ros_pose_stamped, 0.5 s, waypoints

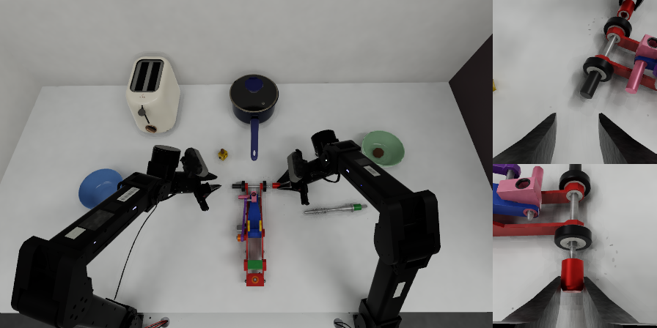R 371 -98 25, -7 73 -68, 100 0 -10, 17. L 362 94 68, 29 -68 -67, -90 -43 5, 29. Camera 56 -1 805, 44 1 -90, 0 -100 -1
right_pose: {position: {x: 0.3706, y: -0.0977, z: 0.0252}, orientation: {x: -0.661, y: -0.636, z: -0.247, w: 0.312}}
right_gripper: {position: 0.0172}
left_pose: {position: {x: 0.3618, y: 0.0936, z: 0.0684}, orientation: {x: 0.779, y: -0.479, z: 0.329, w: 0.237}}
left_gripper: {position: 0.0286}

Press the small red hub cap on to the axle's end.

right_pose: {position: {x: 0.3697, y: -0.0976, z: 0.0193}, orientation: {x: -0.669, y: -0.632, z: -0.238, w: 0.312}}
right_gripper: {position: 0.0000}
left_pose: {position: {x: 0.3701, y: 0.0639, z: 0.0323}, orientation: {x: 0.628, y: -0.620, z: 0.332, w: 0.334}}
left_gripper: {position: 0.0297}
